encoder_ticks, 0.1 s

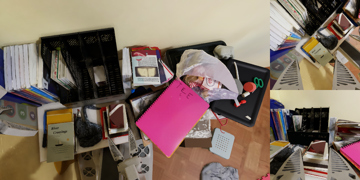R joints -79 -68 -80 -135 14 17 -62, 311 -57 105, 91 33 -24, 34 -94 0, 90. L joints -99 -16 -167 -125 -134 17 -49, 365 264 303, 2 -7 -100, -62 -79 4, 119. Camera 298 -104 832, 30 -5 -95, -4 -100 3
1146,1278,1140,512,2204,2243,1347,90,921,1862,153,624,529,2240,1492,119

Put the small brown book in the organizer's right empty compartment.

1145,1276,1141,512,2204,2239,1347,91,921,1862,153,624,529,2240,1492,119
